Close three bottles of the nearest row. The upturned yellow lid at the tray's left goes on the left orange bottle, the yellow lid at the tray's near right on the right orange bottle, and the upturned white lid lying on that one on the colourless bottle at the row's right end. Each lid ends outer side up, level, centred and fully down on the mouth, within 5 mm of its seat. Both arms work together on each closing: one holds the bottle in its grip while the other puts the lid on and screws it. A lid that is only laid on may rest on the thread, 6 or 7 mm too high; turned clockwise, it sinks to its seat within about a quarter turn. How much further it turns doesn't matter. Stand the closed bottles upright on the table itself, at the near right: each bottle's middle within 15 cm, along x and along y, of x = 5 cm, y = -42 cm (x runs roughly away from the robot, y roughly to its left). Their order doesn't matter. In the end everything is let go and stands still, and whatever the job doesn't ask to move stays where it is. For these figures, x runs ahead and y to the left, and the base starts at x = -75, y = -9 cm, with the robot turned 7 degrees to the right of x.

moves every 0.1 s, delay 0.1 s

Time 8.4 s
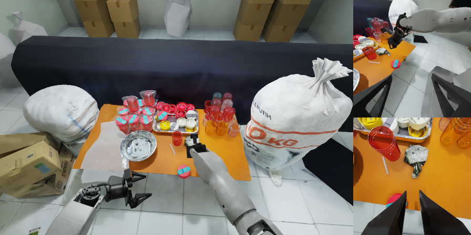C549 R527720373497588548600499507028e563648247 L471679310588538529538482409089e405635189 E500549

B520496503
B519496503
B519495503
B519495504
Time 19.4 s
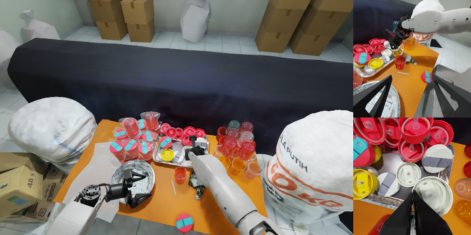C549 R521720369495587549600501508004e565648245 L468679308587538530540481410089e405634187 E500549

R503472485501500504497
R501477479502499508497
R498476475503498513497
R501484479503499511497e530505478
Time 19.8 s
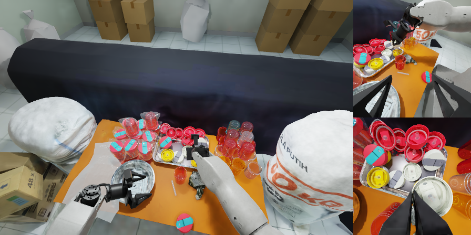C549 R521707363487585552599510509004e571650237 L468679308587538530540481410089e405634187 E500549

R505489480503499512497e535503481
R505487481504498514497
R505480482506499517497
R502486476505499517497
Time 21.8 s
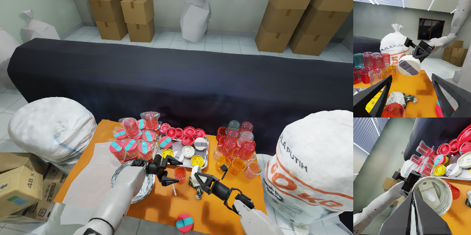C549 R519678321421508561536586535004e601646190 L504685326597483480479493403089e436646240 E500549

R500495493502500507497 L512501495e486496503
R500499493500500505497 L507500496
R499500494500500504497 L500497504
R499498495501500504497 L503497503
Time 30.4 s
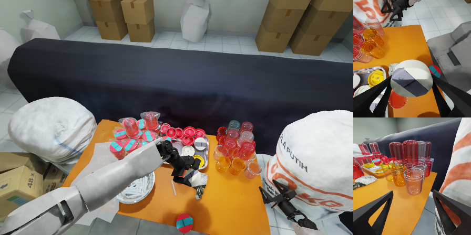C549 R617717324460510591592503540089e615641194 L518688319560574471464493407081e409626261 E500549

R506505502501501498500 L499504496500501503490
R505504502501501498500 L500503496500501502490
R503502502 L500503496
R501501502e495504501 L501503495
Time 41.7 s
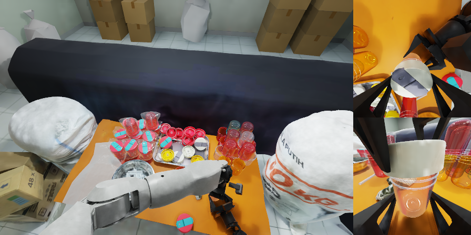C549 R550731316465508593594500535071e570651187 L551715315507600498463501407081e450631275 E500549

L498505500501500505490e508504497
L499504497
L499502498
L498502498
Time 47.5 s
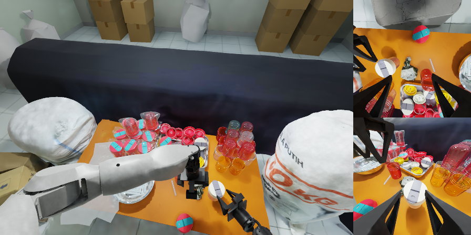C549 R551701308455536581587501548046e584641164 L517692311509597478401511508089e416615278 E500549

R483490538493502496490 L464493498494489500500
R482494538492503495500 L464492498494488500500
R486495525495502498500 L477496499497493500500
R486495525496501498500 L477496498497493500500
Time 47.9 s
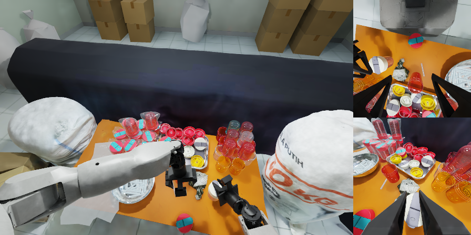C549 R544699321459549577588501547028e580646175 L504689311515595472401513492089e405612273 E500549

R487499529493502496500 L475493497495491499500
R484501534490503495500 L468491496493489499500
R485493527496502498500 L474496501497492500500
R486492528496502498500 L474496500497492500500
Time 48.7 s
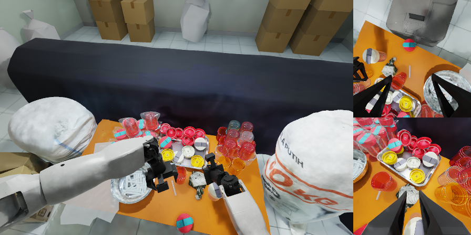C549 R534699341468568566591501542028e570653198 L485682309525590465406513467089e389605264 E500549

R486506527491504496500 L482499494494491499500
R482510531489504496500 L480496495493489499500
R479508534492506497500 L479498500494488500500
R483516530491508497500 L485499501494487499500
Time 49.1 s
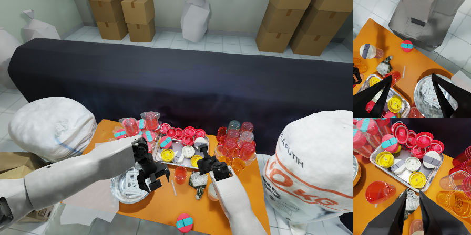C549 R530702350477577559593500537028e563653211 L478681307531587461411511455089e384603259 E500549

R483522520491507498500e476496534 L489500500494488499500
R487527516491508498500e479495530 L491502497493489499500
R492530516491509498500 L491502499494489499500
R493531515491509498500 L491502501494489499500
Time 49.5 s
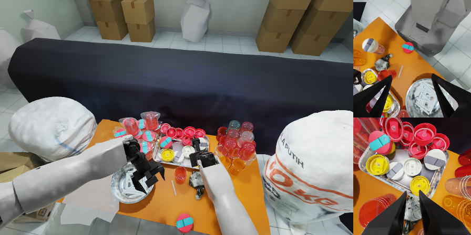C549 R525712359487585551597500525028e553651225 L475680307539582459420508440089e381601256 E500549

R486514510495504501500e490495520 L493502500497493500500e497501494
R485512510496504500500e494495521 L495502500497493500500
R496509507498503499500e501498514 L497502499497496500500e499502496
R503515508496504498500 L497502498497495500500
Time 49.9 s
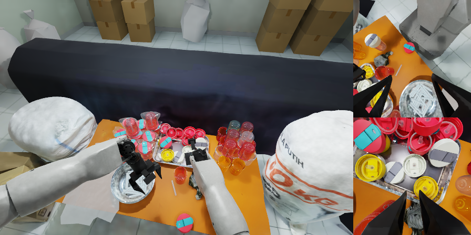C549 R520719362491589545598501518028e547649233 L473680307544580459427506432089e380601254 E500549

R499514510496505499500 L497501500497494500500
R496518508495505499500 L496501500496493500500
R489510509497503500500e497494521 L495502500497495500500
R489504507e506498515 L496502500498497500500
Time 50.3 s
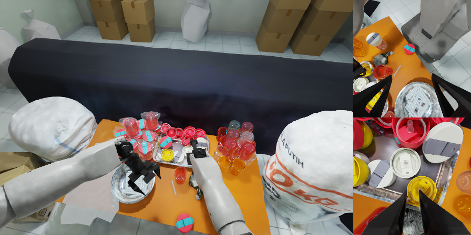C549 R523727364496592539599499511028e545646240 L472679307548578459432503427089e379601252 E500549

R498500506 L495501500496492499500
R510501504 L493501500492485498500
R510503501 L492503499494489500500
R504502499e514503503 L490505498494490501500
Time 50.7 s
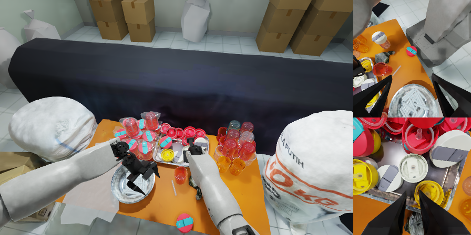C549 R519726366495592539599500511028e546646243 L471679307555574460442499418089e378601250 E500549

R500502499e516503504 L493502500493487499500
R504501501 L495501500495490498500
R505500503 L490504498494490500500
L491502500492487500500
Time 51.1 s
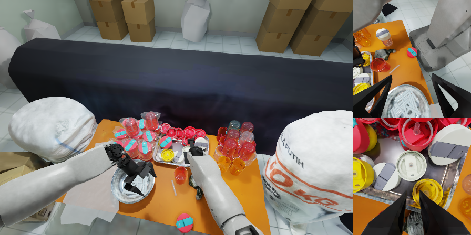C549 R521727365496592539599500510028e549646243 L469679307561570463454493411089e376600247 E500549

R495500500e515502505 L494501500494489499500
R497500500e514502505 L495503499498496500500
R506501502 L498502499
R507501501
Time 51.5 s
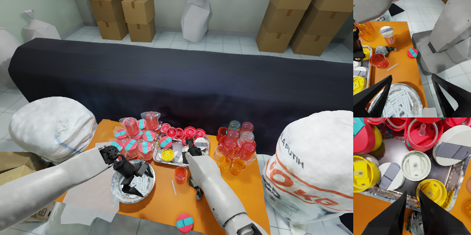C549 R519727365495592539599500511028e552647244 L467679307566567466464488408089e374599244 E500549

R497502498
R494502497
R497501499
hold
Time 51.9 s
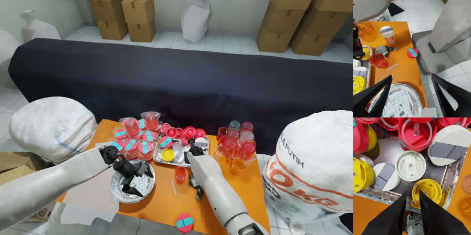C549 R521727365496592539599500511028e553647244 L467679307566567466464488407089e374599244 E500549

hold
hold
hold
hold
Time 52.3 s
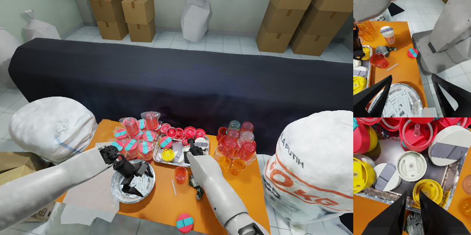C549 R520727365496592539599500511028e552646245 L467679307566567466464488407089e374599244 E500549

hold
R502504500498508500500
R502508500497515500500
R495510500496517501500
R484509498496515503500e481492512
R485509499497510503500e495495513
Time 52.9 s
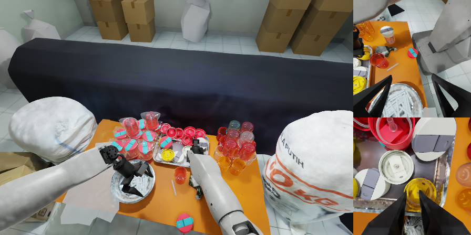C549 R525730365505593535599498490028e546645246 L467679307566567466464488407089e374599244 E500549

R494511502499505501500
R506515502
R506517500
R501511499e510501507
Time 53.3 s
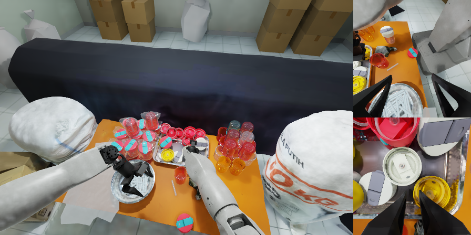C549 R521734366506594533598500482028e544643250 L467679307566567466464488407089e374599244 E500549

R500505500e510502504
R504501501500499499472
R505500503501500499472
R502501500500500500487
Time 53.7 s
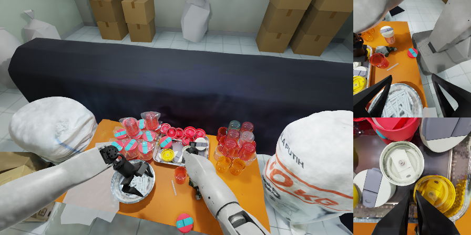C549 R521736365506594533599500483008e547643252 L467679307566567466464488407089e374599244 E500549

hold
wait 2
R500497500
R500493499
R500488499
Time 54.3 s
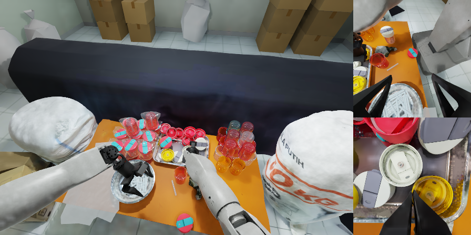C549 R521735366506594534599500483003e547643251 L467679307566567466464488407089e374599244 E500549

R501486498e511506494
R501482495e514507491
R505477496
R506472491503499501498
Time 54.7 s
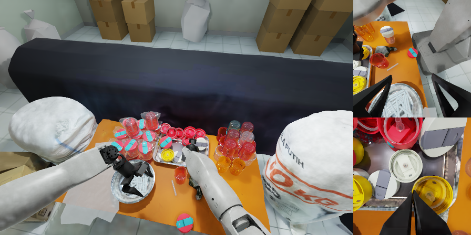C549 R520727365505594533599500483003e550645248 L467679307566567466464488407089e374599244 E500549

R501471484506496503498
R501476479506496503498e527515467
R502483474508493505498e540515465
R505483477512491507498
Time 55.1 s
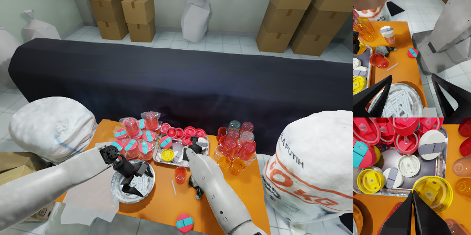C549 R519715361498591541599507489003e557649237 L467679307566567466464488407089e374599244 E500549

R510485479514491507498
R510491478514491506498
R506491479514491507498e554502474
R503490479514490508498e552499476
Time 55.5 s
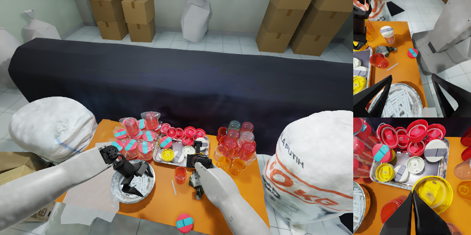C549 R519708353482580557598519504003e575652225 L467679307566567466464488407089e374599245 E500549

R505489480514490508498 L508502505493497499500
R508489482515491507498 L515502510485494497500
R506490481514491507498 L522502514483493496500
R502491478514490507498 L525500516484494496500
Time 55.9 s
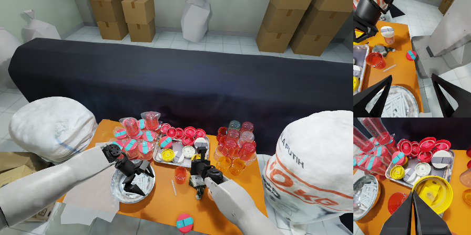C549 R519701347464563569593528522003e592651216 L470680308569561460469475408089e378602247 E500549

R501491478514490507498 L523500516483494496500
R502492479514490507498 L522501516483494496500
R503491480514490508498 L522502515483493496500
R503491480513490508498 L522502515483493496500
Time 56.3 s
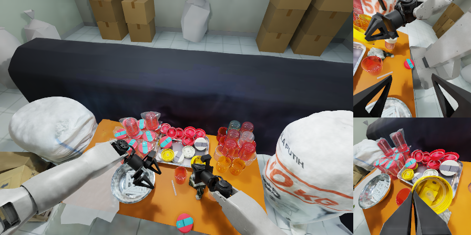C549 R518696340448543574585532542003e603648210 L478680314576546454476454414089e387610254 E500549

R502492480513491507498 L522502514483494496500
R501492480514491507498 L522501515484494497500
R500492480514490508498 L523500515483494497500
R501494480513490508498 L522500515483494496500
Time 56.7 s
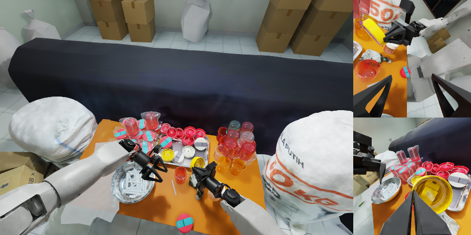C549 R518689332433519572574531560003e610645206 L486680319582531451481435426089e396616259 E500549

R503494481514491508498 L522502516483493496500
R502493481514491508498 L522502515483493496500
R500494480513490507498 L522502513483494496500
R500493480513490507498 L522502513483494496500
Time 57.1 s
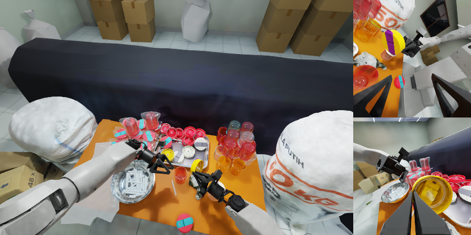C549 R518685325423496563561525575003e612644205 L494680326588515454483420442089e406621264 E500549

R501493482513491508498e495503500 L526502509484494497500
R501494486511493507498e493504500 L527502505487495497500e518508505
R501497491508495505498 L522503501491497498500e512505504
R498496492506496504498 L517504497496499500500
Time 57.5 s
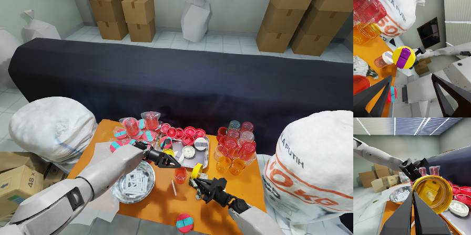C549 R518682317416480551548517586003e612644205 L503680329591501459483410459089e413625266 E500549

R498496494505497504498 L513500497
R499496496505497503498 L511499496
R498498497504498503498 L509501496
R498498497503498502498e488506495 L508503495
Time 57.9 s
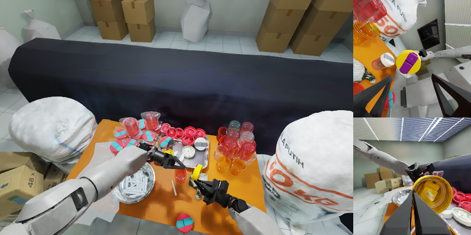C549 R519680315415472545544512589003e611645206 L508680328592501460484410460089e415626266 E500549

R498498497502498502498e486506494 L509501495
R497498497502499503498 L509500496
R496501492502498502498 L508500496e499498503
R498502495502499502498 L506501497e498497504
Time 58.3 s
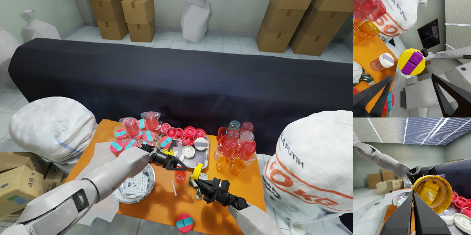C549 R518678314415468542541509591003e608646205 L511680327592501461484410461089e416626266 E500549

R499501498e492504496 L502501498
R498501500e492504496 L499499502
R497501499 L499500502
R498502498
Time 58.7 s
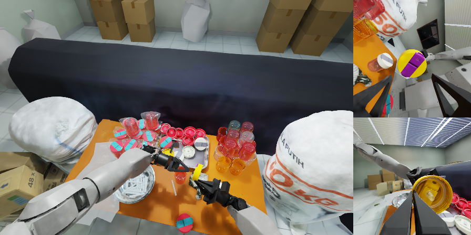C549 R519678314416466541541508591003e606647204 L513680326592500460483409461089e416626266 E500549

R499502498
R499502499
R499502499
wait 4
L510499498500501500500
L517499496500502500500
L517498496
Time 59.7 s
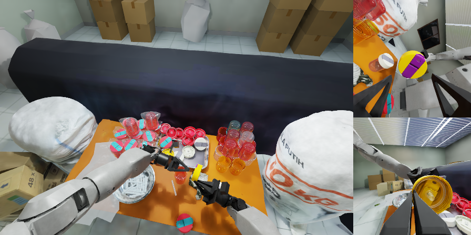C549 R518678314416465541541508591003e605647204 L513680326592501460484410461089e416626266 E500549

L518497495
L516499494500502500500
L513500494
L510501495
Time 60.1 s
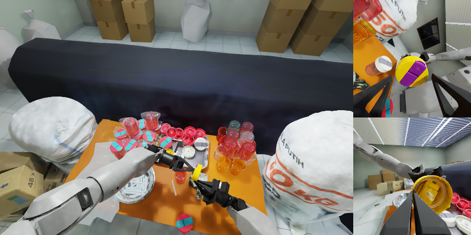C549 R518678314416465541541508591003e605647204 L518679325591501459483410460089e418626267 E500549

L509501495
L508501495
L509501495
L510501494
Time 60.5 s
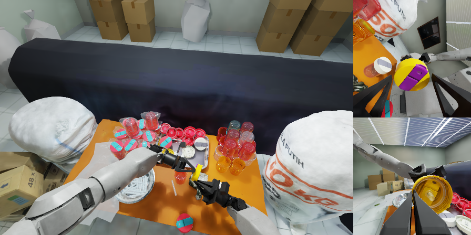C549 R518678314416465541541508591003e605647204 L521679324591502458483410460089e419627267 E500549

L509501494e501500502
L506501495e500499502
L502502497
hold
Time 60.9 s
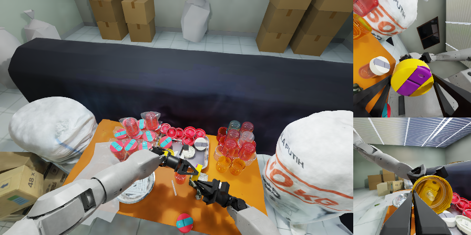C549 R518678314416465541541508591003e605647204 L524680322591501458483409461089e419627267 E500549

hold
hold
hold
hold
L500500500500500500460
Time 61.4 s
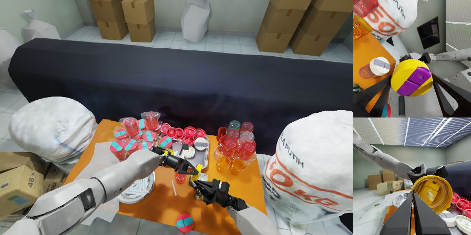C549 R518678314416465541541508591003e605647204 L524680322591501458483409461089e419627268 E500549

L500501500500500500460
L500501500499500500460
L500501500500500500460
L500500500500500500460
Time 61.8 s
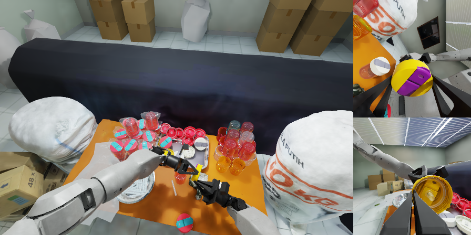C549 R518678314416465541541508591003e605647204 L524680322591501458483409461080e419627268 E500549

R500501500500500500522
R500500500500500500522
R500500500500500500516
hold
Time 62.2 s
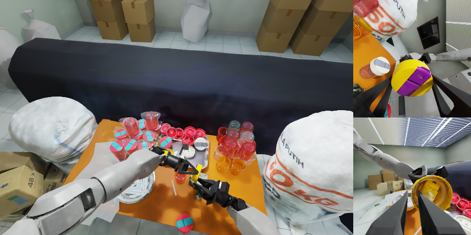C549 R518678314416465541541508591023e605647204 L524680322591501458483409461080e419627268 E500549

hold
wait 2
R514502495
R528502489
R536504484499500499500
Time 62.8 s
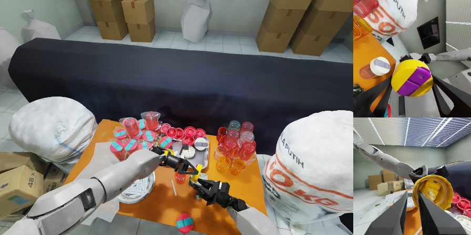C549 R519678312416465541540509591023e606646203 L524680322591501458483409461080e419627268 E500549

R541508494498503496540e513493479
R540510502498506495540e506496481
R533509505497507496540
R526512502497506496533 L499503499505502501490
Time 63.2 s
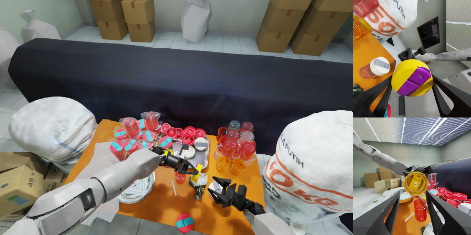C549 R537680312417470547546509588063e612643197 L524680322591501458483409461080e419627268 E500549

R532512507497507494521 L499504498510504503490
R537512512497509494508e503498489 L499503499513505503490
R538511513497509494500e501499490 L497502499513505503490
R535512511497509495500 L496504499512505503490
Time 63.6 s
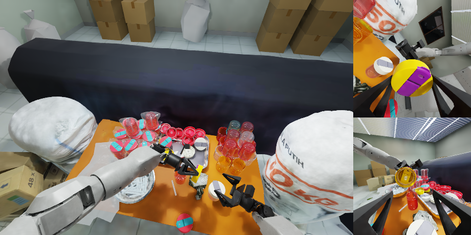C549 R549684316420478556556508582089e614641194 L524680322588510454483415450080e419625269 E500549

R527514506496507495500 L496505498512505503490
R531514508496507494500 L496505498512505503490
R537512511497508494500 L496504498512505503490
R539511512497508494500e502499496 L497503498512505503490
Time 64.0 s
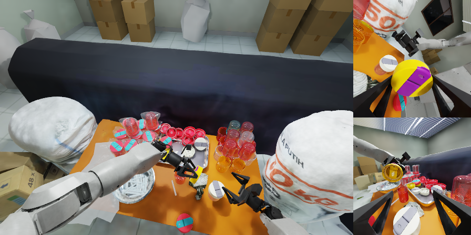C549 R560689319426486566565509575089e616641191 L523682321584522450483424437080e417622271 E500549

R536512511497508494500e500500496 L496504498512505503490
R534513511497509494500 L496504498512505503490
R528515508496508495500 L496504498512505504490
R531517508496507495500 L496504498512505504490
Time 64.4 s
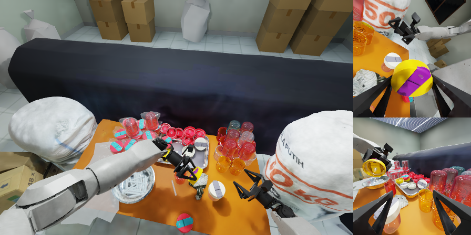C549 R575692325434494574574506567089e617640191 L522683320579534450482435426080e414620273 E500549

R534519510497508495500 L496503499513505503490
R534519511497507494500 L497503499512505502490
R528523509498506495500 L496504498512505503490
R524526509498506496500 L496505497512505503490
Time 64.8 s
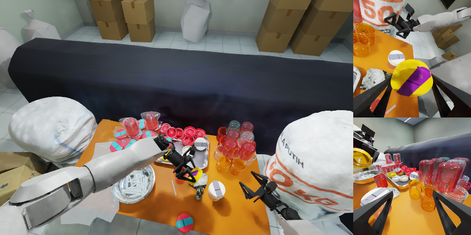C549 R586701326441503581581504559089e617640191 L521684320574547452479448417080e411617274 E500549

R523528509499506497500 L496504497512505503490
R511516506500503498500 L497502499507503502490
R507514505500502499500 L498502499506503502490
R507515505500502499500 L498503499507503502490
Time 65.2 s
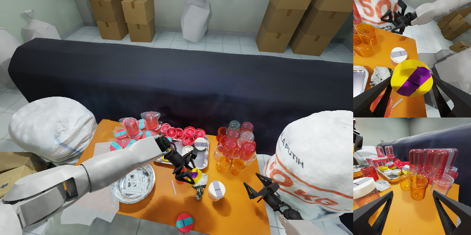C549 R595710328447508584584501554089e616641196 L520686320570556455476459412080e409615274 E500549

R508518505499503499500e487509510 L498504498507503501490e497501497
R505515504e487508508 L498503498505502501490e497502496
R502512503500501500500 L498503498504502501490
R503509503500501499500 L498503497503502501490
